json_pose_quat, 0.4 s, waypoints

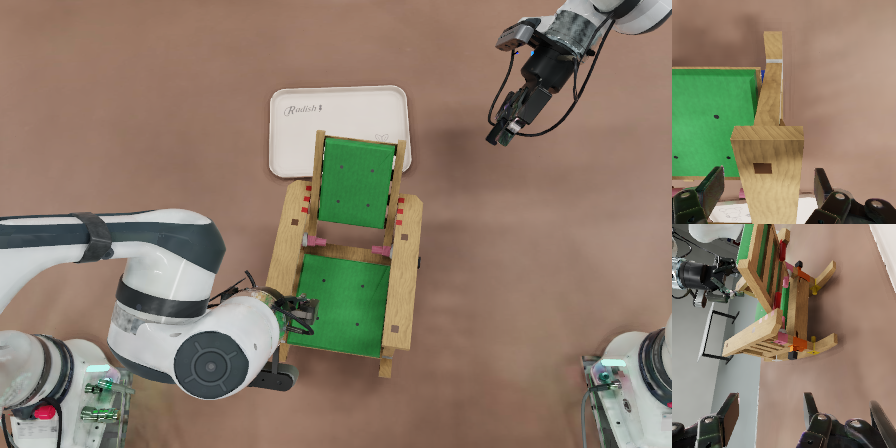R 373 -260 219, -71 57 -42, 52 2 -85, 55. L 111 119 189, 40 -6 -91, 16 99 0, 73. Camera -82 7 1034, 35 2 -94, -1 -100 -2
{"right": {"position": [0.373, -0.260, 0.219], "rotation": [0.518, -0.684, -0.493, 0.145], "gripper": 0.055}, "left": {"position": [0.111, 0.119, 0.189], "rotation": [0.209, 0.079, 0.975, -0.016], "gripper": 0.073}}

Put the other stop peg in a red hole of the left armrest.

{"right": {"rotation": [0.517, -0.684, -0.493, 0.144]}, "left": {"gripper": 0.032}}
